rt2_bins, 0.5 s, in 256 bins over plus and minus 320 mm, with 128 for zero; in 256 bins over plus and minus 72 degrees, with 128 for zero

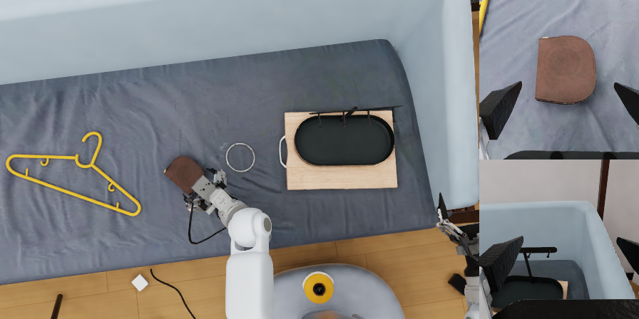R 373 -271 361, 100 3 -1, 3 -100 -6, 97. L 512 346 62, 53 46 -71, 66 -76 0, 97. Camera 325 245 1459, 17 -3 -99, -13 -99 0

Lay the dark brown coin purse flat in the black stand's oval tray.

0 128 128 128 128 128 128 0 139 137 113 128 128 129 0
